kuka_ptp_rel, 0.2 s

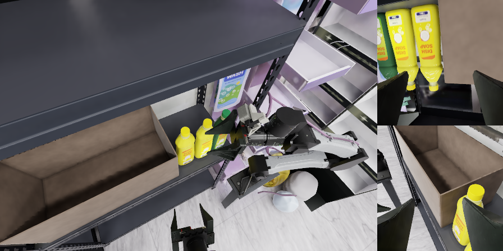R joints 63 23 43 -18 -1 0, 104 -195 329, 45 89 4, 89 -45 0, 64. L joints -111 139 122 -86 -54 81, -10 -61 129, 80 -17 -57, 27 96 10, 86. Camera -86 -22 800, 48 -26 -84, -47 -88 0

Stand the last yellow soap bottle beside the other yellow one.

END
